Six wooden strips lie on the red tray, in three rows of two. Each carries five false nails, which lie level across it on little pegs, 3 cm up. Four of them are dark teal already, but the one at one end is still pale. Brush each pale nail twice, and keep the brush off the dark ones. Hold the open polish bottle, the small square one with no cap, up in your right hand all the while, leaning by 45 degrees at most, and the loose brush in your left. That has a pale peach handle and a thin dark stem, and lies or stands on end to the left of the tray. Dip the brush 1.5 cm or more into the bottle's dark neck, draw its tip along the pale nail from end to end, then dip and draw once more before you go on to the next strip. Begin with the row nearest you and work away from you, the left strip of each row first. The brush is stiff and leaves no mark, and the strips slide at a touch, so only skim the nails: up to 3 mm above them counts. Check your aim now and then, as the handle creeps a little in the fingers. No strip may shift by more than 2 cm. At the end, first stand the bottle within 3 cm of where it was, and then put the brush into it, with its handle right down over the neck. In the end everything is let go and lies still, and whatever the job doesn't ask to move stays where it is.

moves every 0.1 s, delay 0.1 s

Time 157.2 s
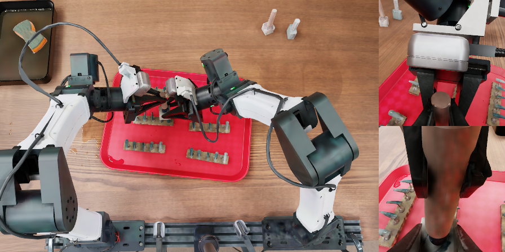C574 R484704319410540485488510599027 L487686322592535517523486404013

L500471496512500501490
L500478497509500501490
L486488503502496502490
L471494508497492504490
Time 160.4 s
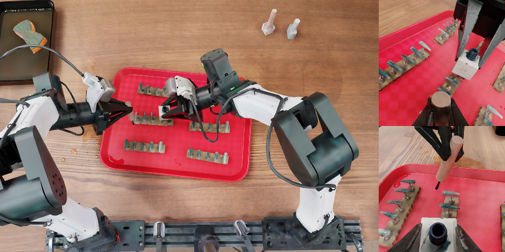C574 R484704319410540485488510599027 L464700320585544528545465418013

L501498500
hold
hold
hold
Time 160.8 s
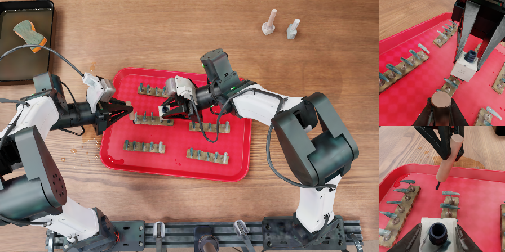C574 R484704319410540485488510599027 L464699320586543528544466417013

L500499503501500501490
L500497507503500502490
L500497508503500502490
L499497510503499502490
L499497511503498502490
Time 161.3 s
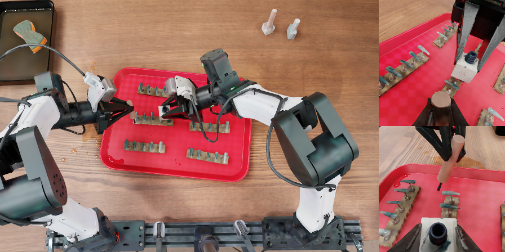C574 R484704319410540485488510599027 L465699321586543528544468416013

L499497511502498501490
L499497509
L499497509501498501490
R507488506502502501490 L500497510503499502490
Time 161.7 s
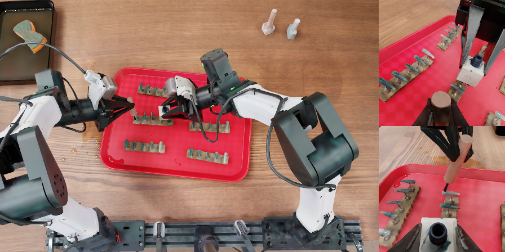C574 R484704319410540485488510599027 L465699323585543530544471415013

R515476512504503501490 L500497510503499502490
R514476511504503502490 L499497507
R522480510505503501490 L499497507503500502490
R530491503503503499490 L499497508506501503490
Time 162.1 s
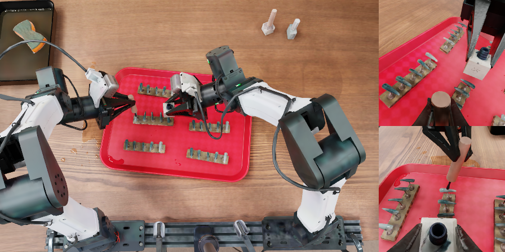C574 R488701321410541488491510599027 L466699325585542531544474414013

R539495503503503498490 L500497509508502504490
R542493506505503499490 L500496509508502504490
R542489508508503500490 L500496509508502504490
R541489506509502501490 L500496510509502504490
